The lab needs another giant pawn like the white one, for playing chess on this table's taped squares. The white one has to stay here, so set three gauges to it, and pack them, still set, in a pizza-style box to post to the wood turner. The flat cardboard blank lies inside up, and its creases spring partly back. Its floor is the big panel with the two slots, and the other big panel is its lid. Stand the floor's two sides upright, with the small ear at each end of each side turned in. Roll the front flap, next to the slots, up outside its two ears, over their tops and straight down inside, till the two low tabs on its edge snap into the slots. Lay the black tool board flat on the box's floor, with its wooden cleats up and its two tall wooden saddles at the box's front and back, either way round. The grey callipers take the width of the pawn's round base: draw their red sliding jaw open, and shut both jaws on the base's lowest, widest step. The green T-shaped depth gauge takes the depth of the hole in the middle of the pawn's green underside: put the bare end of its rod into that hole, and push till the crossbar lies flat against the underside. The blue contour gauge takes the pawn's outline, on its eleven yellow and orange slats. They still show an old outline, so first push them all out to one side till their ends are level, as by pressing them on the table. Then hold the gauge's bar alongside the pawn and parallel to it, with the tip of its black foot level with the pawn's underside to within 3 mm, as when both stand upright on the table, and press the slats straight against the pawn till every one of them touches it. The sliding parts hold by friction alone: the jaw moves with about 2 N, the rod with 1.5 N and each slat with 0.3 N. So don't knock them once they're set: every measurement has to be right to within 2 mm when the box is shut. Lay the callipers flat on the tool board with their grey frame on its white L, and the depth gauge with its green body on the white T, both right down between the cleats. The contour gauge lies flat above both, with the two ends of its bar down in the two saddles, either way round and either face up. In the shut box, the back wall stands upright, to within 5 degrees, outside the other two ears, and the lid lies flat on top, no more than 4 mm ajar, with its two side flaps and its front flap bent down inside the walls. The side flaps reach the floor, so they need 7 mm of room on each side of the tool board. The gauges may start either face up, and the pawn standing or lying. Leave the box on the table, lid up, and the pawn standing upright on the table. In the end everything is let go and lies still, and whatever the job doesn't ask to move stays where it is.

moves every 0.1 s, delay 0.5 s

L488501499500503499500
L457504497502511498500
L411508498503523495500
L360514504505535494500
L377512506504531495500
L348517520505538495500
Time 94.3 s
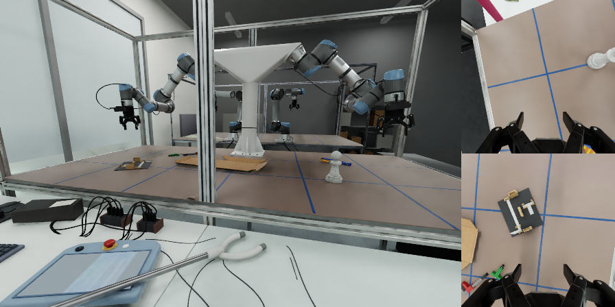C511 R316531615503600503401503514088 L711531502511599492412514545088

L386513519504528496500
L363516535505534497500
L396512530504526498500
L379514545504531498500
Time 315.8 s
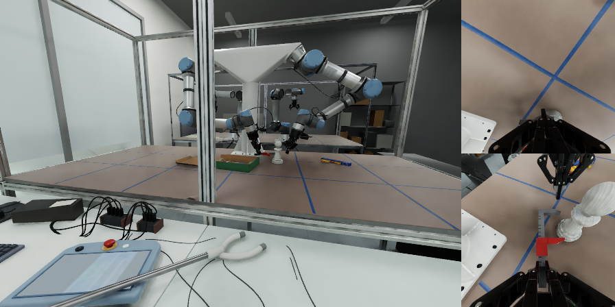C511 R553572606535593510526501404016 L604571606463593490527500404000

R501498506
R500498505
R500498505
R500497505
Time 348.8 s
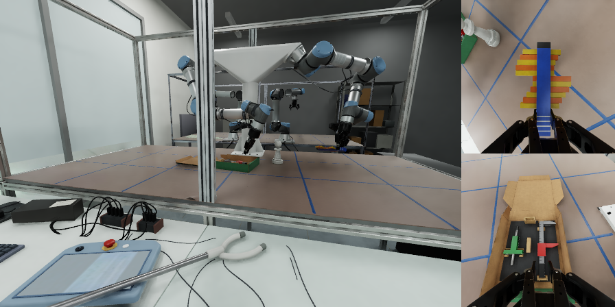C511 R524564571464592515541501591030 L678559568472593476582536544031

L465524509496494530490
L473516509498494525490
L482510507500496517490
L489505505500497510490
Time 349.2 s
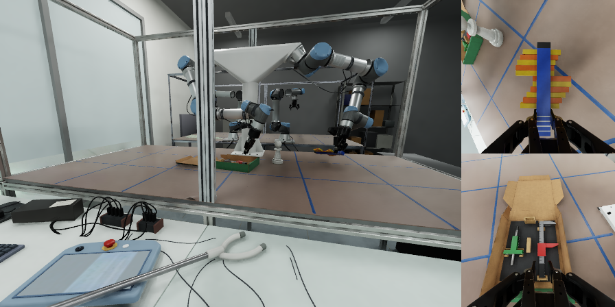C511 R524564571464592515541501591030 L673565567462588470578548541031

L493503503500499505490
L495501502
L496501501
L497500500
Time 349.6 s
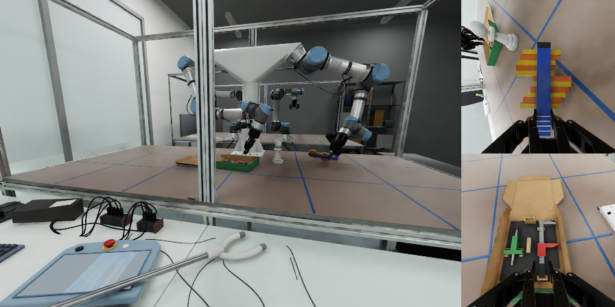C511 R524564571464592515541501591030 L665571568444575463563566541031

L497500500
L498500500
hold
hold
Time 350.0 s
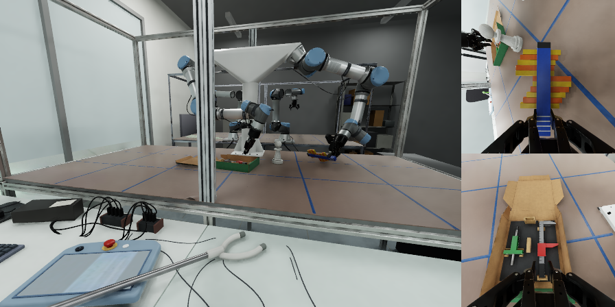C511 R524564571464592515541501591030 L663572569441571463558570542031

hold
hold
L503503502
L506506503
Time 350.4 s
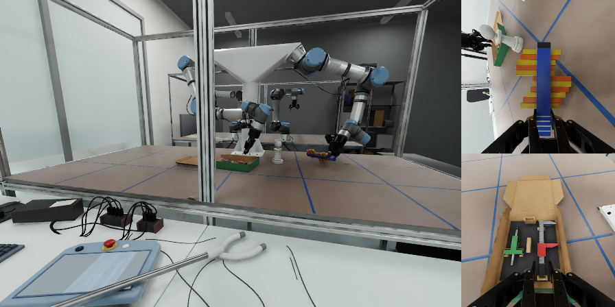C511 R524564571464592515541501591030 L663572569440571463558570541031

L507509504
L508510505
L508510506
L508510506
L507509505
L507508505
L506507505
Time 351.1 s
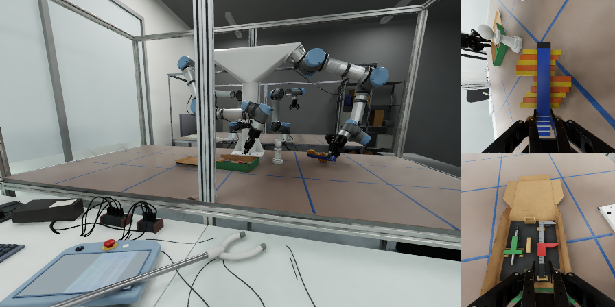C511 R524564571464592515541501591030 L663573569440571462558570541031

L506507504
L505506504
L505506504
L504505503
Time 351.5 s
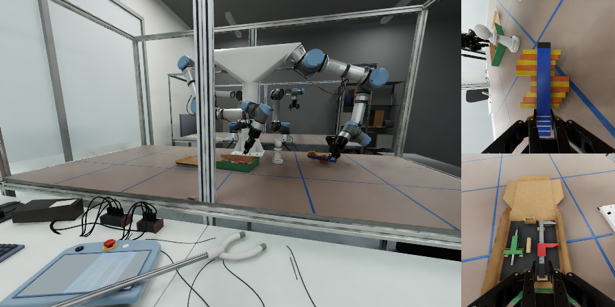C511 R524564571464592515541501591030 L665576571440571462558570541031

L504504503
L503504503
L503504502
L503504502
